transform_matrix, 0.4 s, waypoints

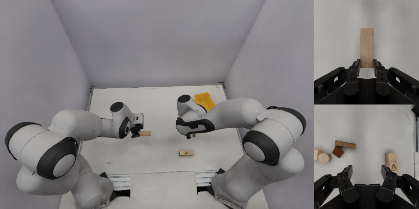R 312 -179 111, -17 -19 -97, -98 5 17, 61. L 320 150 126, 1 -24 -97, -100 1 -1, 28. Camera -151 49 1168, 55 -2 -84, -3 -100 1
right matrix: -0.013 -0.985 -0.175 0.312 -0.980 0.048 -0.195 -0.179 0.200 0.169 -0.965 0.111; gripper: 0.061
left matrix: -0.016 -1.000 0.008 0.320 -0.971 0.014 -0.239 0.150 0.239 -0.012 -0.971 0.126; gripper: 0.028

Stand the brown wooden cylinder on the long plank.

right matrix: -0.156 -0.968 -0.195 0.366 -0.962 0.104 0.253 -0.241 -0.225 0.227 -0.948 0.102; gripper: 0.069
left matrix: 0.007 -1.000 0.019 0.275 -0.974 -0.012 -0.227 0.001 0.228 -0.017 -0.974 0.097; gripper: 0.000
